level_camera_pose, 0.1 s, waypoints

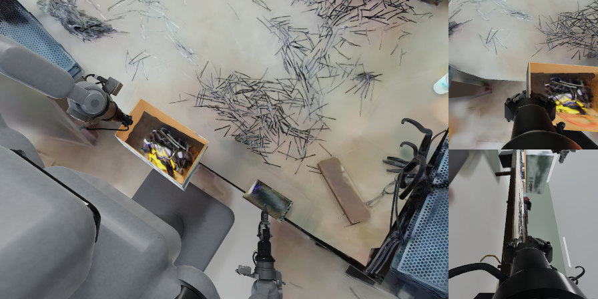R 150 1111 36, 4 6 100, 4 -100 6, 15. L -345 1038 340, 10 99 10, 87 -4 -48, 7. Camera 1155, 0 97 22, 100 0 0
R538778259504506600504400506015 L414760335510599510587496452007

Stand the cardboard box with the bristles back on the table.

R540781257505501600501400501001 L412760345510599510588496453000
